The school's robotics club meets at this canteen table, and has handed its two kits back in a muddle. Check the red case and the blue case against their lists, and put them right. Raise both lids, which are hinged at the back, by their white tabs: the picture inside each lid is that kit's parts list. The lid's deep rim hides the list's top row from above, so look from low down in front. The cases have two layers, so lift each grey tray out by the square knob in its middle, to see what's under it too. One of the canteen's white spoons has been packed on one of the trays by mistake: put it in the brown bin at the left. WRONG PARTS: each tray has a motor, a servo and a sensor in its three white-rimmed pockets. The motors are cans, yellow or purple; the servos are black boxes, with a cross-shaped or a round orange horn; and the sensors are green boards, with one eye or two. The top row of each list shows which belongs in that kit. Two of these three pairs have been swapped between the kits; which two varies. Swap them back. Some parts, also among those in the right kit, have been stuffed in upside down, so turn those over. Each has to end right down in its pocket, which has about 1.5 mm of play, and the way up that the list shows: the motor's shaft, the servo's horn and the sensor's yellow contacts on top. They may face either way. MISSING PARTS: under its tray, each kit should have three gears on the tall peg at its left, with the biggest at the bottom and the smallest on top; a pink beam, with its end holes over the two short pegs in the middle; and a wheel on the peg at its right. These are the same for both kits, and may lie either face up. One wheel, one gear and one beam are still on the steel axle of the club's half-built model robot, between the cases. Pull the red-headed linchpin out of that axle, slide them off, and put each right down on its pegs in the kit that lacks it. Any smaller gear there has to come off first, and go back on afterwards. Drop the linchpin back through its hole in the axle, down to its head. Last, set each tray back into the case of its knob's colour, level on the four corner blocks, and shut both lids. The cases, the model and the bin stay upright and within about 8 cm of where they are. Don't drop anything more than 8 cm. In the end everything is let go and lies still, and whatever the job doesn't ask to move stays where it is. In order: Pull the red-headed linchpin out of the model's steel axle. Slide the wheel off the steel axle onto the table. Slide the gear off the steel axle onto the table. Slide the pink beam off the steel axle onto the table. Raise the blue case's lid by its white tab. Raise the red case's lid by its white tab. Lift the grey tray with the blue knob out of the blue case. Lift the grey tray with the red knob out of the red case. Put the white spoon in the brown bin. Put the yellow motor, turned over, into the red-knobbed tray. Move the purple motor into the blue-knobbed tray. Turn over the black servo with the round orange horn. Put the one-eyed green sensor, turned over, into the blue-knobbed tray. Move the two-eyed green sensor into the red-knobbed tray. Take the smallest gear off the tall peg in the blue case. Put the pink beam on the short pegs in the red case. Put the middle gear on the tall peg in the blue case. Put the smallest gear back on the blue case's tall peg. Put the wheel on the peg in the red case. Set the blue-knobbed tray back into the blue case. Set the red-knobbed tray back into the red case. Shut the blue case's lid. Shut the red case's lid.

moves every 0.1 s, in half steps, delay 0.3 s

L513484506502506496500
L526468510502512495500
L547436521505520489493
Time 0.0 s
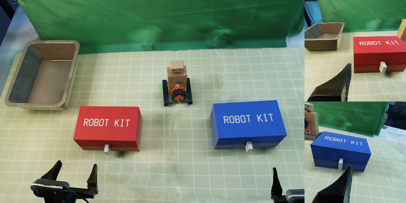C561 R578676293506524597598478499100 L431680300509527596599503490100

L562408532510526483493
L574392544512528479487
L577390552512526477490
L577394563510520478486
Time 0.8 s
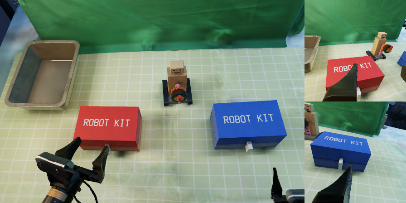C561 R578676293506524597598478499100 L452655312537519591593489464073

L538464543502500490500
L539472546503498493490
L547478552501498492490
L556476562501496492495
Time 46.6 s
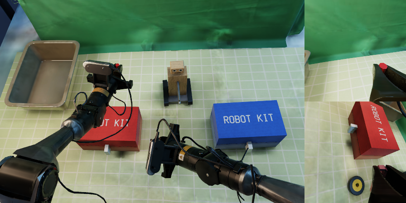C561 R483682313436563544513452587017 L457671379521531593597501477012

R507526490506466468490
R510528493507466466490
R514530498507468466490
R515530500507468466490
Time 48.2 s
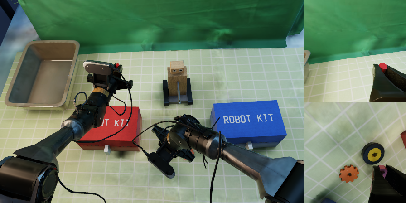C561 R496702319486598514419481556017 L457671379521531593597501477012

R514516541502486475490
R506520527506490483490
R502524514508494488490
R499526508509496491490
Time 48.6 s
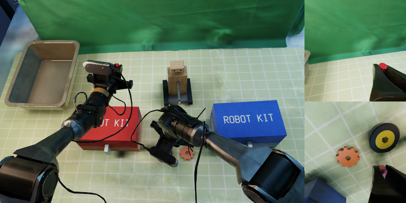C561 R500706326503599514411496546017 L457671379521531593597501477012

R493520506509498495490
R490518502508498497490
R491520500507498499490
R493522497507500499490
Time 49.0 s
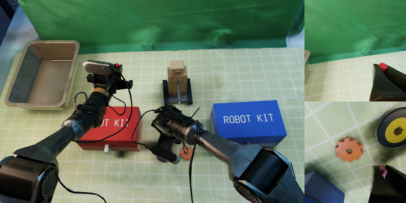C561 R502709328509598517410500544017 L457671379521531593597501477012

R493524497507500499490
R493520497507500499490
R493514497
R493508497
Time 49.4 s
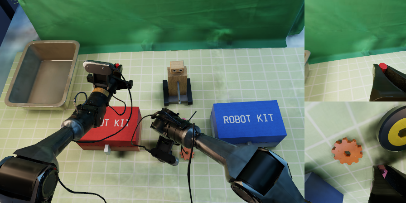C561 R501712329511597521410501544017 L457671379521531593597501477012

R493506497
R493504497
R493504497
R495504498
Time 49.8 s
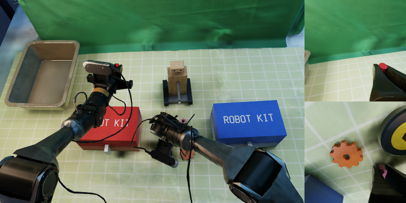C561 R501713329512597523410501544017 L457671379521531593597501477012

R496504498
hold
hold
hold
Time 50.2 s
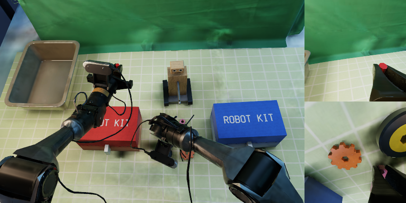C561 R501714329511597523410500543017 L457671379521531593597501477012

hold
R501500498500500500514 L499502502
R500500500499500502513
R500500500500500500510
hold
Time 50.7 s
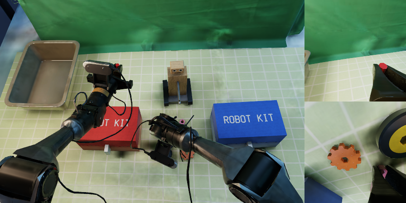C561 R500714329511597523410500543019 L457671379521531593597501477012

R502480501494500504500
R502460501486500507500
R507444490485510515500
R518432480485522519500
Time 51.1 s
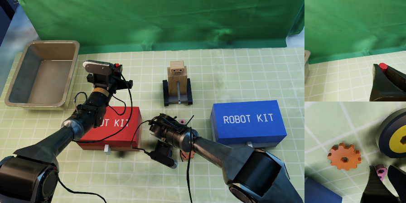C561 R500713328510597522410500543029 L457671379521531593597501477012

R526436472491534520500
R533448466495542520500
R538460464498546519500 L519500491498502499490
R536466468502548521500 L536498483500506500490
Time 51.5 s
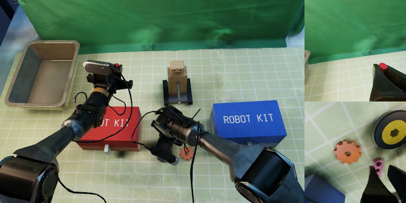C561 R502706327504599516414495550029 L457671379521531593597501477012

R528468475504546521500 L560500470500512500490
R526468481505544522500 L573500460500514500490
R519472487504536520500 L563496462500512500490
R518474488503534519500 L565492463500512500490
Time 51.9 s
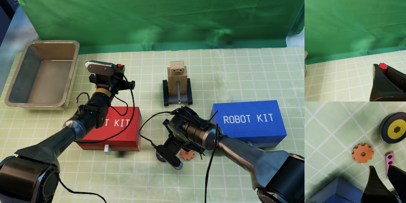C561 R509701320500599516431488572029 L463672376525531592596501473012

R518476488503534517500 L568492460501514498490
R518476488503532517500 L568494460501514498490
R518476488503534517500 L572496458501514498490
R520476489503534517500 L574496456500514500490
